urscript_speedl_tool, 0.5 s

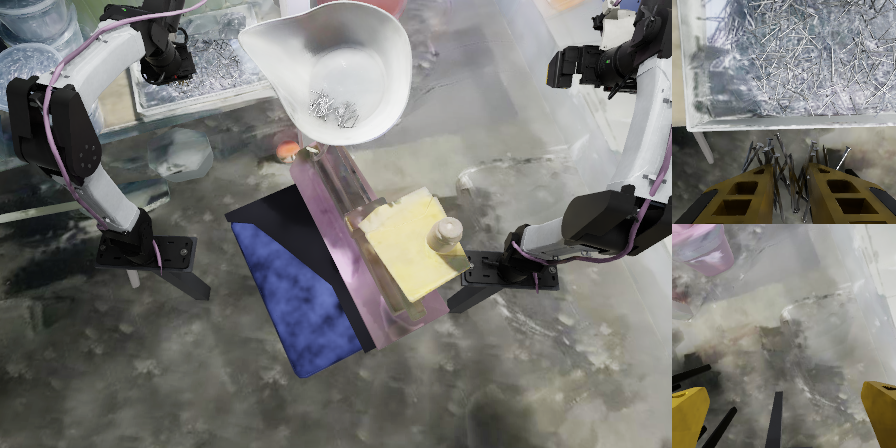R 453 665 520, 3 89 45, 100 0 -6, 94. L -342 828 647, -11 93 34, 96 1 28, 20. Camera 969, 1 94 34, 100 -1 0

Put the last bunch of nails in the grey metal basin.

speedl(in_tool([0.000, 0.000, 0.000, 0.00, 0.00, 0.00]), a=5) # right
rq_move(0) # right
speedl(in_tool([-0.101, 0.102, -0.188, -0.19, 0.19, 0.34]), a=5) # left
rq_move(255) # left
